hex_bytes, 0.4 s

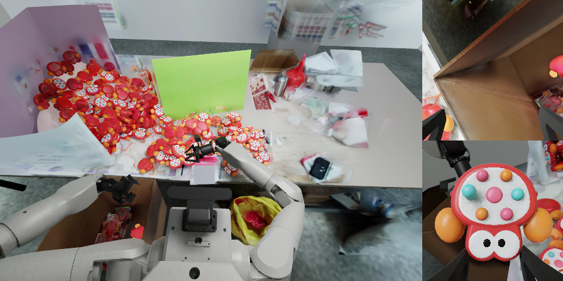R -117 923 624, -94 13 -33, -26 37 89, 50. L -388 1003 454, 40 89 21, -51 40 -76, 90. Camera 1097, 2 78 63, 100 -2 0

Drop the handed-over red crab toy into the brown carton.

8008008008008008009B291C33D5E08768349AF00C
